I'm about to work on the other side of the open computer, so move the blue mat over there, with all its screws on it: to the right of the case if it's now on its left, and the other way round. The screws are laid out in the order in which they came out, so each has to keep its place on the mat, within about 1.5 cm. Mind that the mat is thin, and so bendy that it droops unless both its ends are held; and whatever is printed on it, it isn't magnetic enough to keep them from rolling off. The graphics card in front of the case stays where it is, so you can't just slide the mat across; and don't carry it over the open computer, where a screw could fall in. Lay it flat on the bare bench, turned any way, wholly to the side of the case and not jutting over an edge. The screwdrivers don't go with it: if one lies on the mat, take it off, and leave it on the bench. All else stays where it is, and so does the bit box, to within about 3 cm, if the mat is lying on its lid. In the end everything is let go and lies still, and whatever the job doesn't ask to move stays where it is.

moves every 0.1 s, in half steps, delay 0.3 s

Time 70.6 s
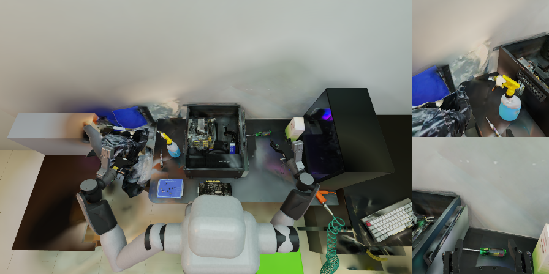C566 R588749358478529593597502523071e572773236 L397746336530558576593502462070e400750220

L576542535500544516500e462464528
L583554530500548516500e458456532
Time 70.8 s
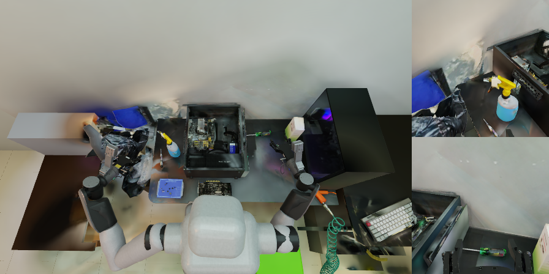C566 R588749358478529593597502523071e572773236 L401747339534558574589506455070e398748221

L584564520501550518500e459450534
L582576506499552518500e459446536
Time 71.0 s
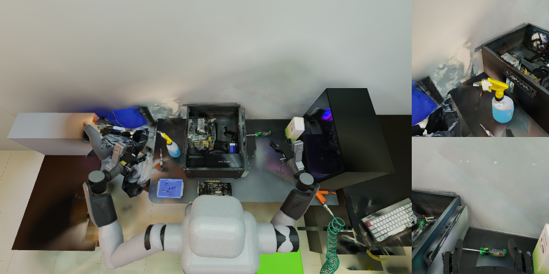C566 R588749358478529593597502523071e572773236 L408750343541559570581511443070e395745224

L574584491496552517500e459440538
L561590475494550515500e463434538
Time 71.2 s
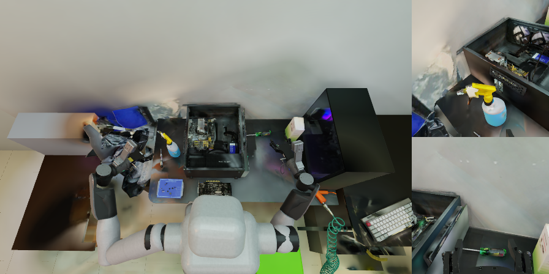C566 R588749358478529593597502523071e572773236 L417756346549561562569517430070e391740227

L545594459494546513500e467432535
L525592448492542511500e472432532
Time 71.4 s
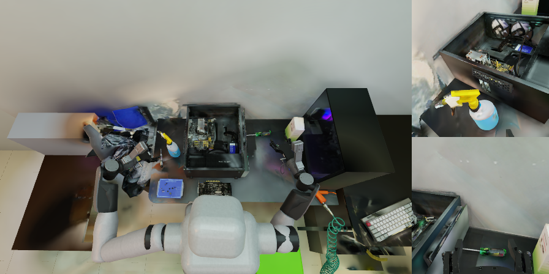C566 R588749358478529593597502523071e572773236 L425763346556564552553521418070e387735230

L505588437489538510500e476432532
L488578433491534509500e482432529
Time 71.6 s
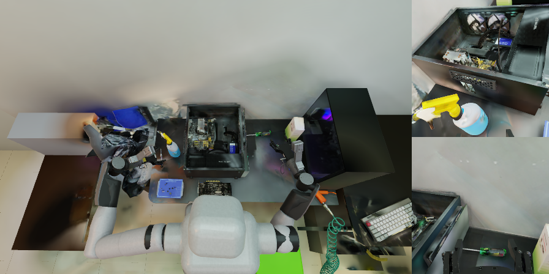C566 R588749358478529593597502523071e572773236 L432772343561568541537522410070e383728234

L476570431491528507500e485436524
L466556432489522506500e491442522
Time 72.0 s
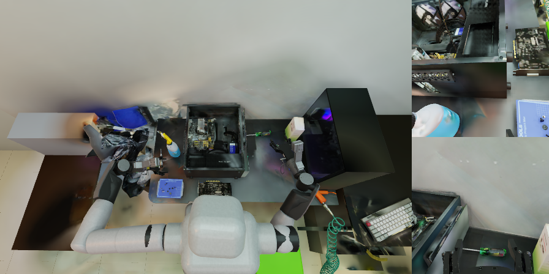C566 R588749358478529593597502523071e572773236 L433790328566573518507518402070e378714241

L470522462495508505500e497468510
L480514475494504503500e499480506
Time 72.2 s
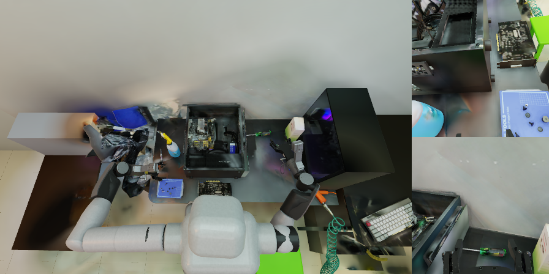C566 R588749358478529593597502523071e572773236 L429794322566574511500515401070e378709242

L490506489e500492502
hold
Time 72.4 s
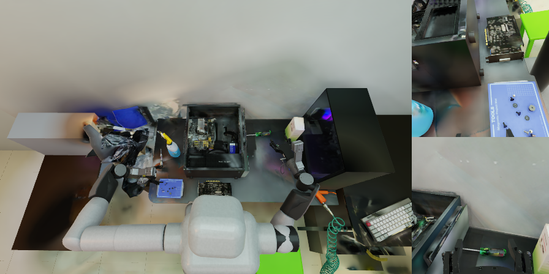C566 R588749358478529593597502523071e572773236 L426796318565576508496513401070e377706243

hold
hold
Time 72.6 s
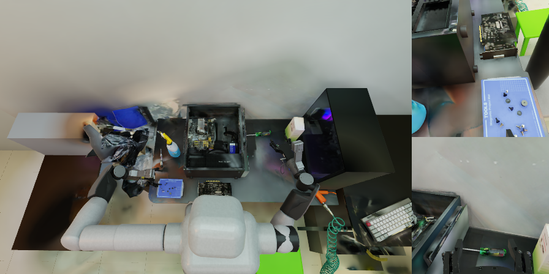C566 R588749358478529593597502523071e572773236 L425797316565576506496512401070e377705244

hold
hold
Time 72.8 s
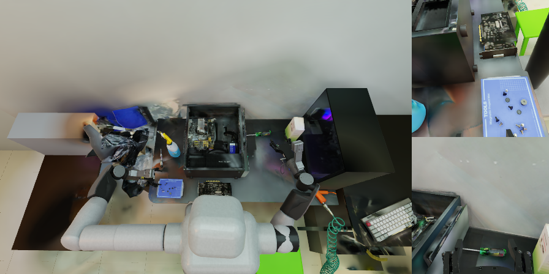C566 R588749358478529593597502523071e572773236 L425797317565576507496512401070e377705244

R481502495498492500460
R464506489496484501460
R443508484494478501464
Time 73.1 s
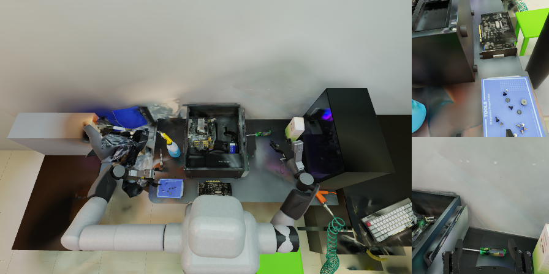C566 R588749358478529593597502523071e572773236 L425797317565576507496512401070e377705244

R433510482494474499484
R441508482494476499494
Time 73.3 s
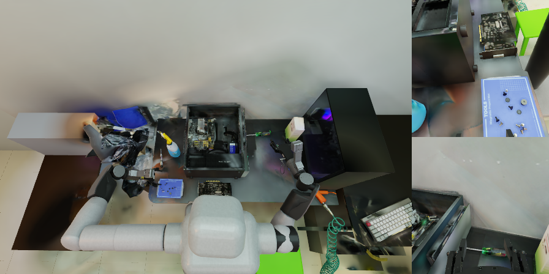C566 R585749357473530592596503528039e574773235 L425797317565576506496512401070e377704244

R443510482494476499500
R434510479494474499500
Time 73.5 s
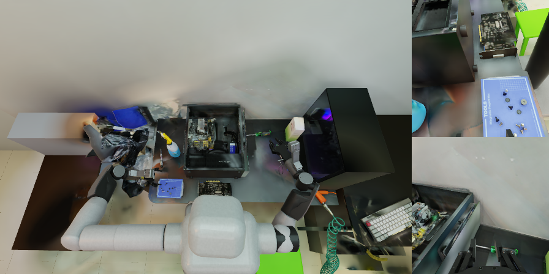C566 R578750355465532588593503536024e576772234 L425797317565576506496512401070e377704244

R441510480494476499500
R441508480494476499500
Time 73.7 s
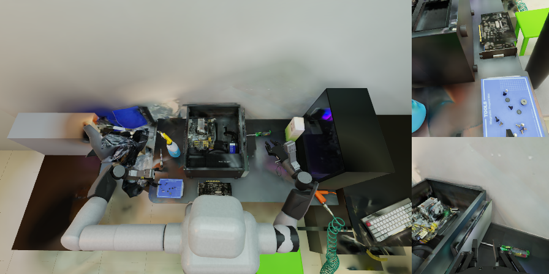C566 R574751354459533585591504542023e577772234 L425797317565576506496512401070e377704244

R434510477494474499500
R434510477494476501500e534488495
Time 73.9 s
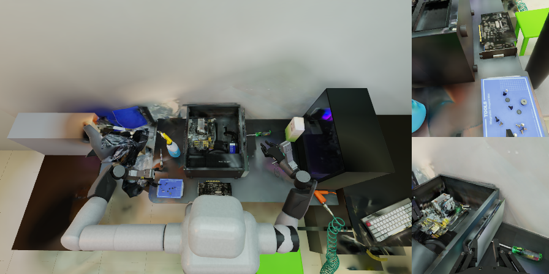C566 R566752351450535579586505551023e580771233 L425797317565576506496512401070e377704244

R436510477494476501500e538486495
R436514475493476497500
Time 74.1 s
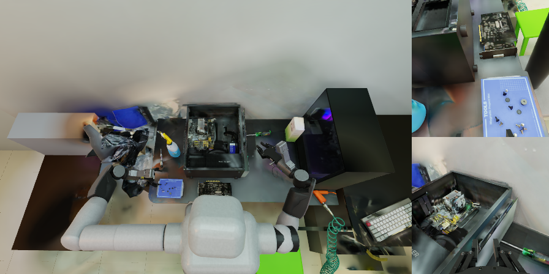C566 R561752350445537575582505557023e582770233 L425797317565576506496512401070e377704244

R434514475493476497500
R431510474494476499500
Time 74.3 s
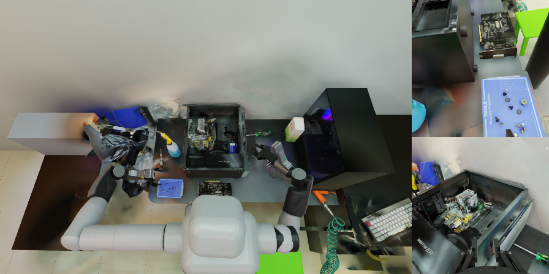C566 R553753347437538568575507565023e586769233 L425797317565576506496512401070e377704244

R429508472496476499500e532486510
R429510472496476499500e534484513
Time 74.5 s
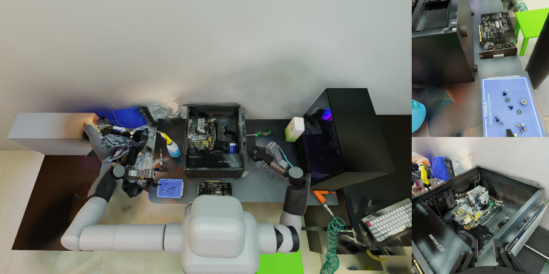C566 R548755345434540563571508570023e588768233 L425797317565576506496512401070e377704244

R459510482496484499500
R459508482496484499500
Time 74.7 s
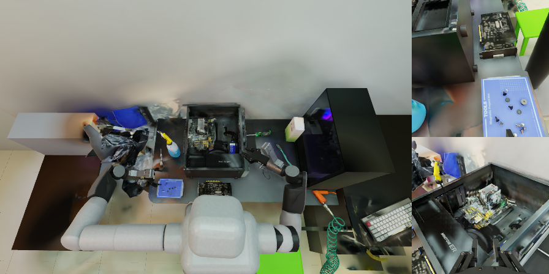C566 R539755342427541555564510577023e591767235 L425797317565576506496512401070e377704244

R444510476496480499500
R431510470496478499500
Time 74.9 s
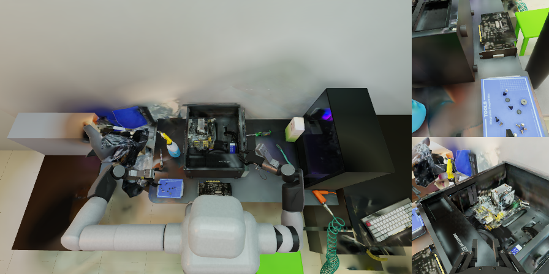C566 R534757339424542550559510580023e593766236 L425797317565576506496512401070e377704244

R459508482498488498500e520490513
R459508482498488498500e522488513
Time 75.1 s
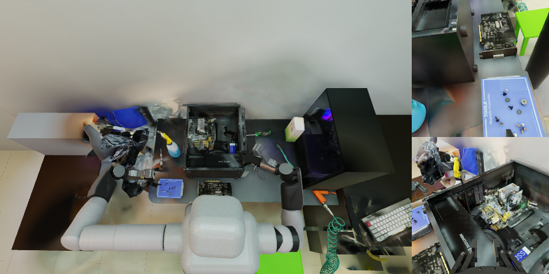C566 R530757338422543546555511583023e593766237 L425797317565576506496512401070e377704244

R448512473497482496500
R432512465495478497500
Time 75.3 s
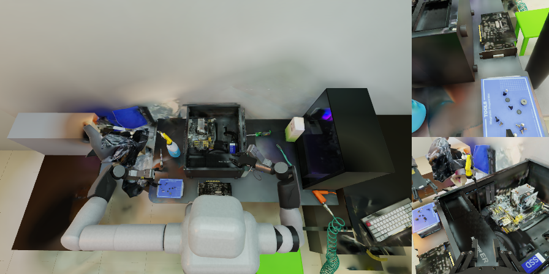C566 R523758335419544539549513586023e595765239 L425797317565576506496512401070e377704244

R459508480498488498500
R461508479500488498500
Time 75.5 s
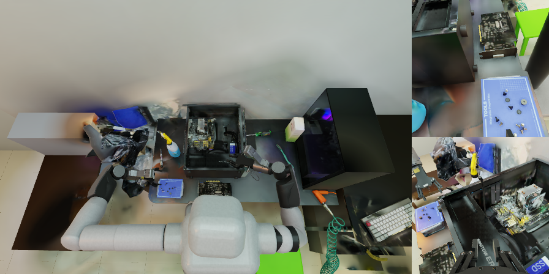C566 R518760332417545534544513589023e596764241 L425797317565576506496512401070e377704244

R447512471498486498500
R434514465497482496500
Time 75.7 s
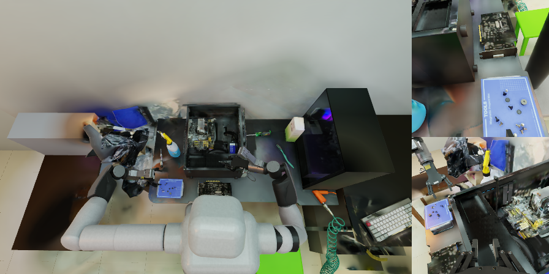C566 R514760330416546530540514591023e596764243 L425797317565576506496512401070e377704244

R458508478498490498500e503496520
R460508477500490498500
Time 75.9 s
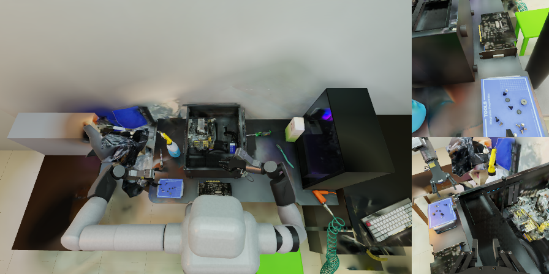C566 R510762328415547526536514592023e596764244 L425797317565576506496512401070e377704244

R451516469499488496500
R438516463499486496500
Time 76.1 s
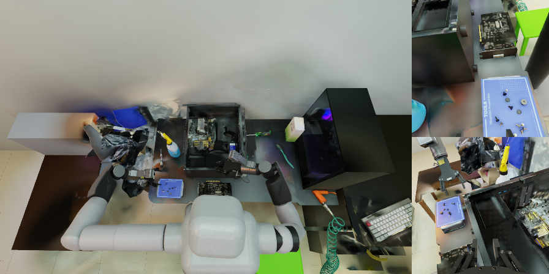C566 R504763324415548521531515594023e595764246 L425797317565576506496512401070e377704244

R460508476500490498500
R460508476500492498500
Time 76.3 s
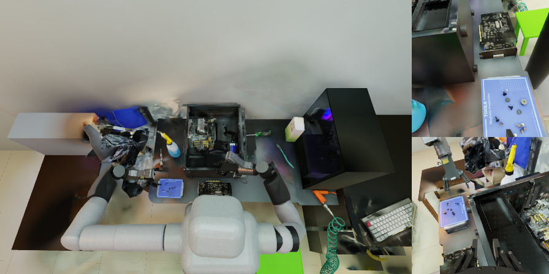C566 R500764322414549518528515595023e595764248 L425797317565576506496512401070e377704244

R451516469499490496500
R437520459499488496500
